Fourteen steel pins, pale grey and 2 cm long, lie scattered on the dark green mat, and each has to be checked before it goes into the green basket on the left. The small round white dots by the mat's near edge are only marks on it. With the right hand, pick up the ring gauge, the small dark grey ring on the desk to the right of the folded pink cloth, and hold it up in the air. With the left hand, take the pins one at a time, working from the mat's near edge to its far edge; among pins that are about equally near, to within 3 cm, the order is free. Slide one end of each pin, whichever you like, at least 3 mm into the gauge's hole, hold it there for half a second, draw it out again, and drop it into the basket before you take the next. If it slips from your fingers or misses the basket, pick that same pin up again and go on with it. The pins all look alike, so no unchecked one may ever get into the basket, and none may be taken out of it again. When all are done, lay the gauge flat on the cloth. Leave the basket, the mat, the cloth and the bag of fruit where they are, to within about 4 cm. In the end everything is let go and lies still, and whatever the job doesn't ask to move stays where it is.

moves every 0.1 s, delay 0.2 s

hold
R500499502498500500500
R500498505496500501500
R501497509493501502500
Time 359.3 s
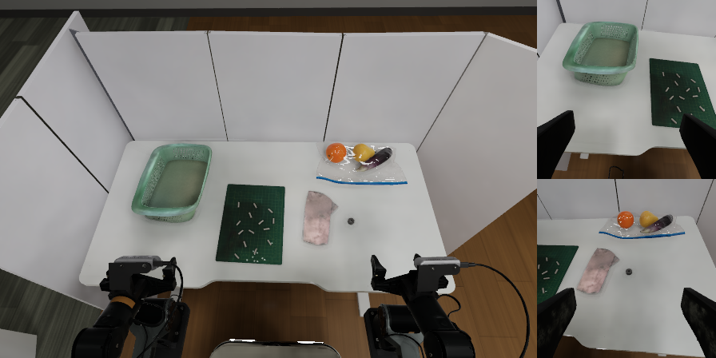C557 R571683312498544590600502502100 L427681311503560580600496500100

R501496514491501502500
R501495518490502502500
R502495522489502502500
R501496527488502502500
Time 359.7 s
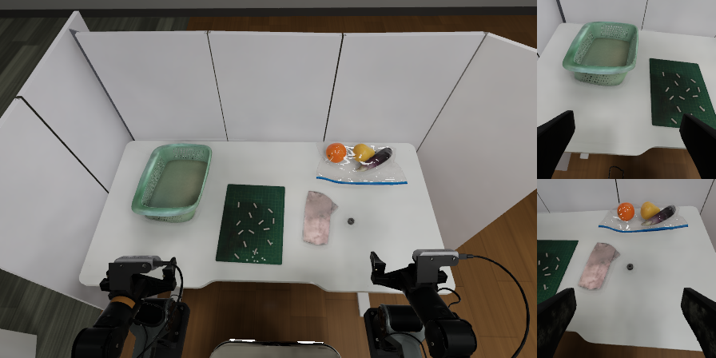C557 R571683315497553585600504501100 L427681311503560580600496500100

R501498531486503503500
R500501535485502502500
R499505539484503502500
R498510542483503502500
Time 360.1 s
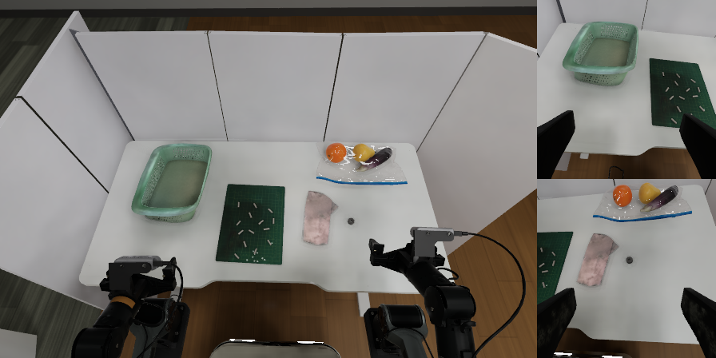C557 R571684324497567574600507498100 L427681311503560580600496500100

R499516544482504501500
R499522545482503500500
R497528546482504500500
R496534545482504500500
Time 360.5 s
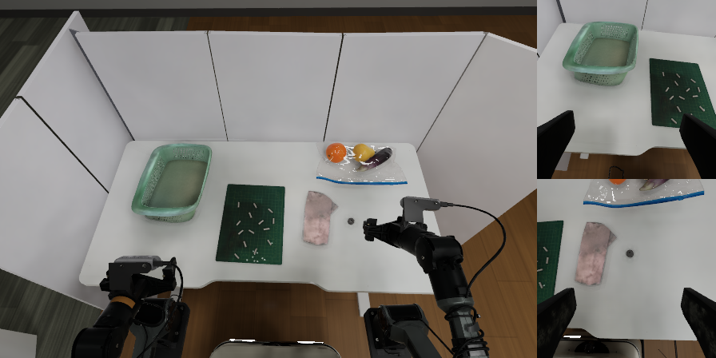C557 R570688335497580560599508494100 L427681311503560580600496500100

R495539543482503499500
R495544541483503499500
R495548537483503498500
R495551532484503498500
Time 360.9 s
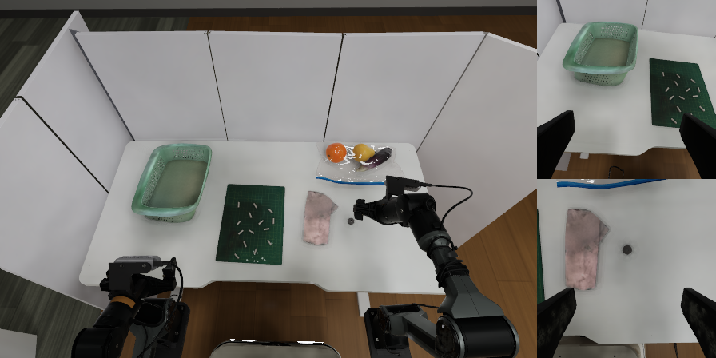C557 R569701349499592540599506488100 L427681311503560580600496500100

R494552527485502497500
R495552522486502497500
R495550518488502497500
R496546514489502498500
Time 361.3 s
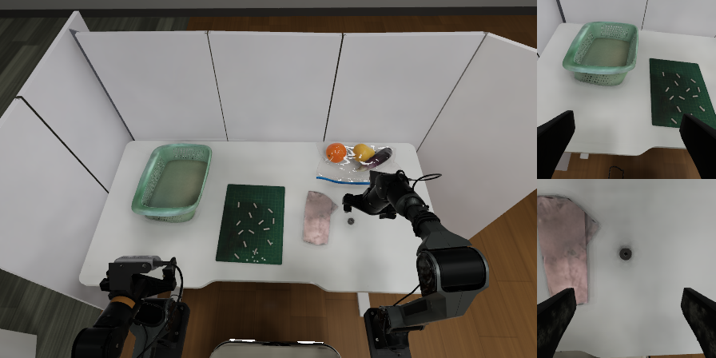C557 R567720359502598519599501485100 L427681311503560580600496500100

R496541511490501498500
R497534508492501498500
R498526505494501498500
R499517504497501498500
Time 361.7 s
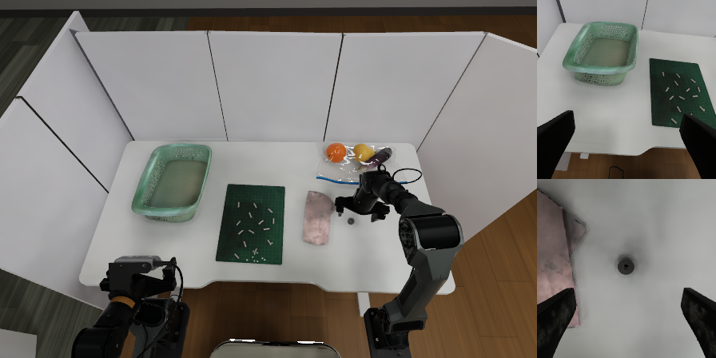C557 R565733362504600507599498483100 L427681311503560580600496500100

R500509503
R500504503
R501502502
R501501502
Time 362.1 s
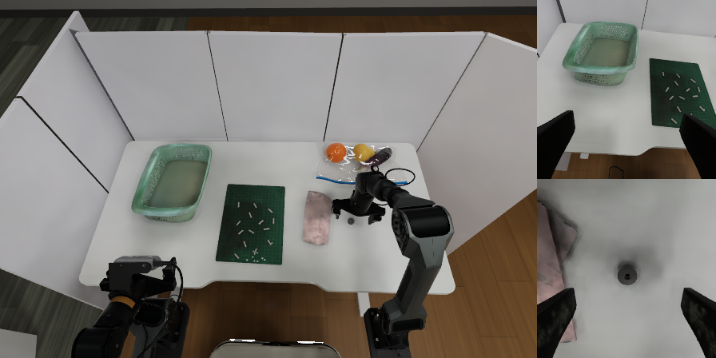C557 R565738362505600503598496482100 L427681311503560580600496500100

hold
hold
hold
hold
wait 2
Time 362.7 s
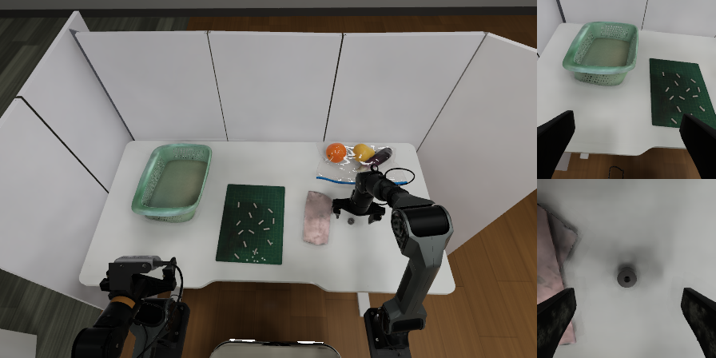C557 R565738363506600504598495482100 L427681311503560580600496500100

hold
R500506502500500500460
R500511504500500500460
R500512506500500500460
R500511506500500500476
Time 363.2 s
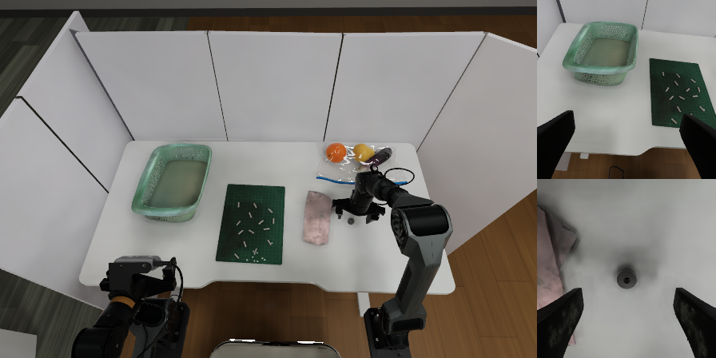C557 R565739363506600503598495482076 L427681311503560580600496500100

R500507505500500501489
R501507503
R501507502
R500508502
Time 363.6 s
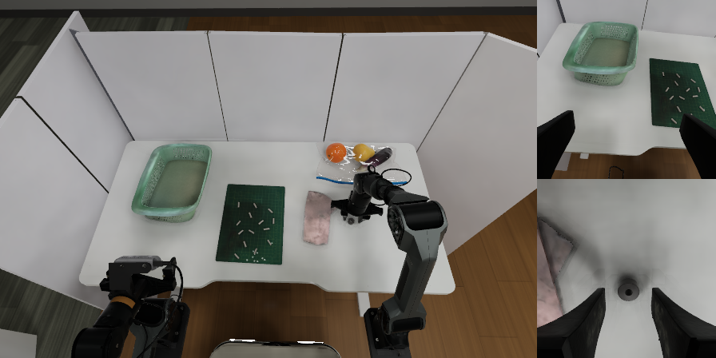C557 R565743364506600502598495483043 L427681311503560580600496500100

R500509501
R500506500
R500503499
R501502498
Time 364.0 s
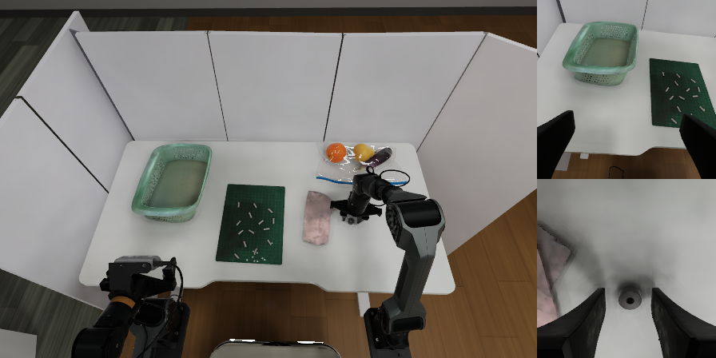C557 R565745365506600503598495483043 L427681311503560580600496500100

R501502498
R500501498
R501501498
R501501497
R501501497
hold
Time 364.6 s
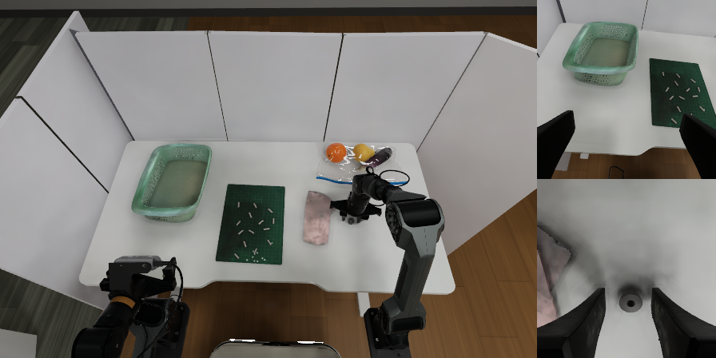C557 R565745365506600503598495483043 L427681311503560580600496500100

hold
hold
hold
R500500501501500500460
R500500501501500500460
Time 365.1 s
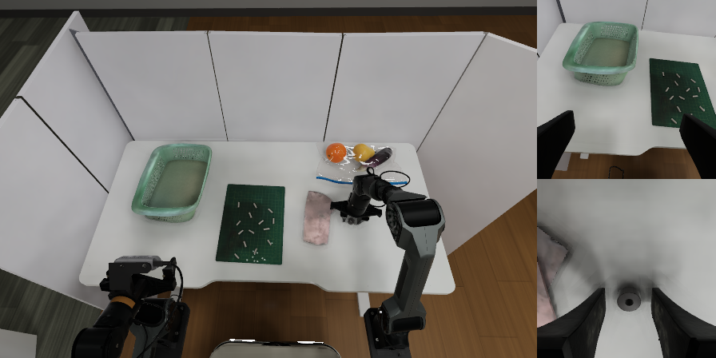C557 R565746365505600503598495483043 L427681311503560580600496500100

R500500501500500500473
R500499500500500499480
R500499500500500499480
R500499500500500500480
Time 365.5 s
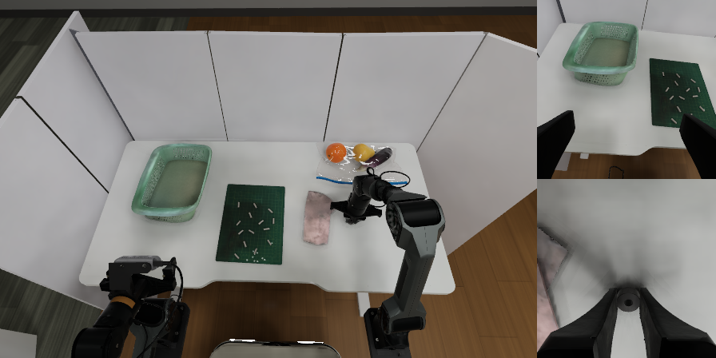C557 R565746365505600503598495483021 L427681311503560580600496500100

R498488500501500501490 L502500506497506505460
R497476499501499503490 L504500512494512510460
R491464496502499511490 L506501518492516514460
R486458493503499518490 L507499521492518515460
R478461489503499523490 L508498521493519515467
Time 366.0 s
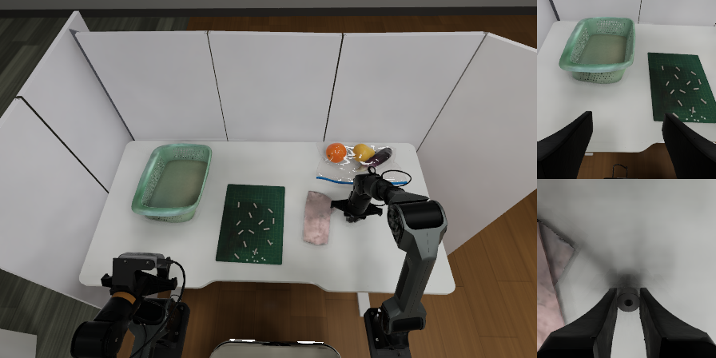C557 R564742365503600505599498483021 L428682313505564577600502492059

R471466483503498524490 L509499521493520515484
R465474479503497525490 L509501521494520515500
R461479477504498525490 L510502522494520515500
R460482478504498525490 L511503522494520515500
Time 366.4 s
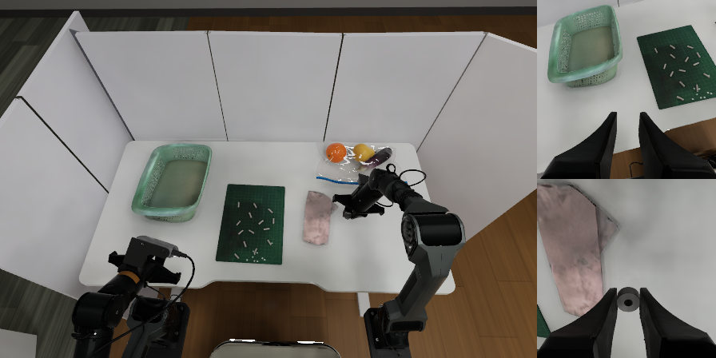C557 R558730362480598509596522484021 L430684318509573568594516470020

R459483479504498525490 L512504522495521514500
R460483480505498525490 L513506521495521513500
R460482480506498526490 L515507520495522513500
R460482479506498526490 L516509520495522512500
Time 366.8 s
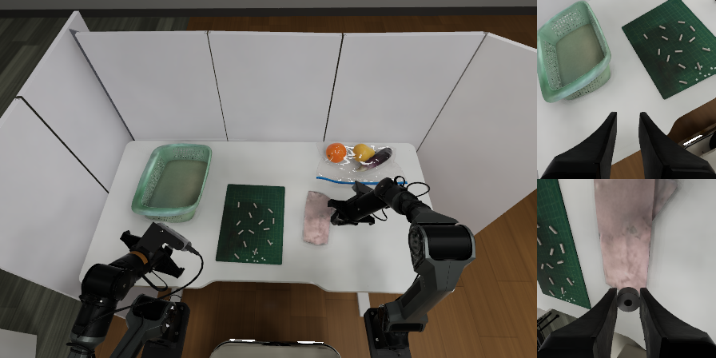C557 R545725354454588512587547486021 L433687324510580560581528448020

R459482479505498526490 L517510519495521511500
R466483484505499522490 L517511519495522511500
R473485488504499517490 L518512518495522511500
R483488493503498511490 L518514517495523511500
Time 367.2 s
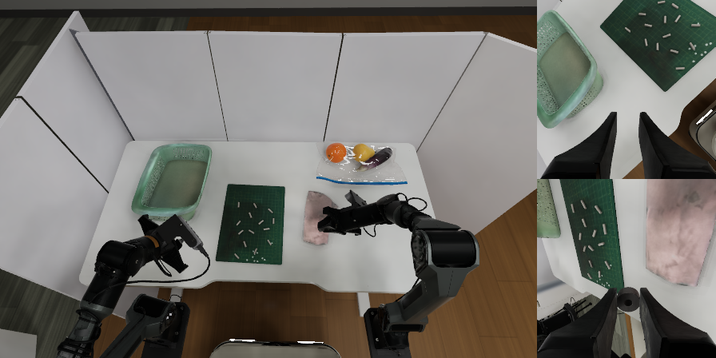C557 R532721347430570516569571489021 L438691329512586549558534426020

R489491495502498506490 L519515516495523511500
R493494496501498504490 L519517515495523511500
R494495496501498503490 L520517514495523510500
R495495497501498502490 L520519513496523510500
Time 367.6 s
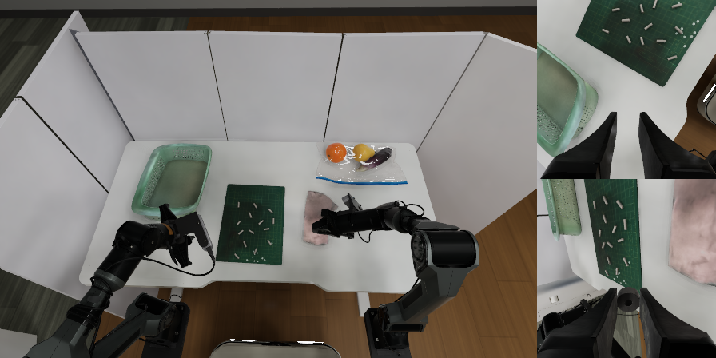C557 R529719346426565518564576490021 L442696333512590541536534413020

R495495497501498502490 L520520512496524510500
R496496497 L520522510496524509500
R497497498 L519522509495524509500
R499498499 L520524508495524509500
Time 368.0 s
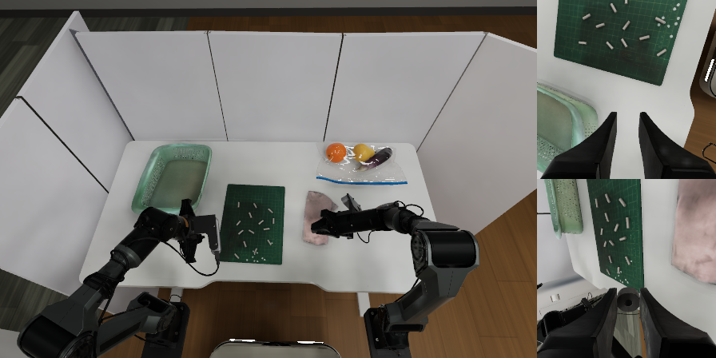C557 R528718346425564518563577491021 L448704336511594531509530405020

L520526507495524508500
L520529505495524508500
L519531503495524508500
L519533501495524508500
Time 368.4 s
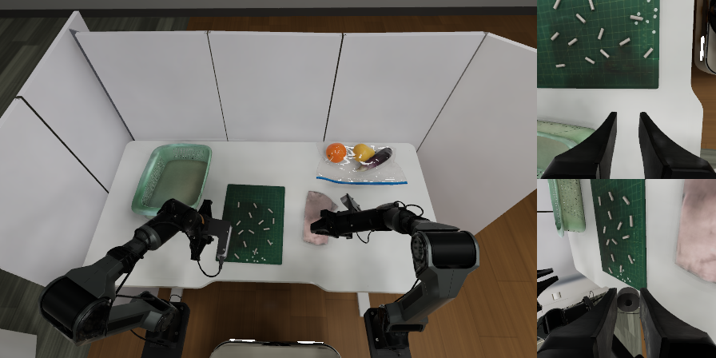C557 R527718345424563517563578492021 L453712338508597522481523405020

L518535500495525507500
L518538499495525507500
L516536499495523506500
L512527499497517504500
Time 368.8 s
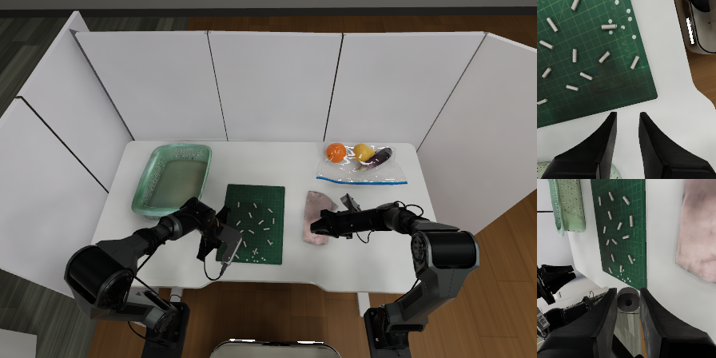C557 R527718345424563517563578492021 L458724337504599513455513412020

L510522499497514503500
L509520498498512503500
L508520497498511503500
L507517498498509503500
